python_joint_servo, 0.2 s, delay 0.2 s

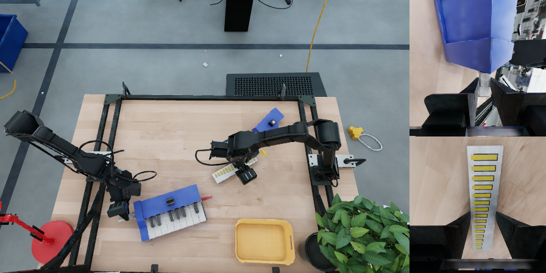R joints -4 113 76 -53 0 145, 24 -110 29, 0 0 -100, -86 -51 1, 45. L joints -24 56 9 -3 35 -55, -180 308 50, -73 -24 -63, -60 -20 77, 20. Camera -293 -2 1013, 42 2 -91, 1 -100 -2
right.servo_j([-0.069, 1.977, 1.323, -0.926, -0.006, 2.539])
right.gripper.move(0.045)
left.servo_j([-0.417, 0.980, 0.153, -0.046, 0.609, -0.967])
left.gripper.move(0.020)

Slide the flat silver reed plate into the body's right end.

right.servo_j([-0.067, 1.978, 1.324, -0.925, -0.004, 2.229])
right.gripper.move(0.035)
left.gripper.move(0.007)
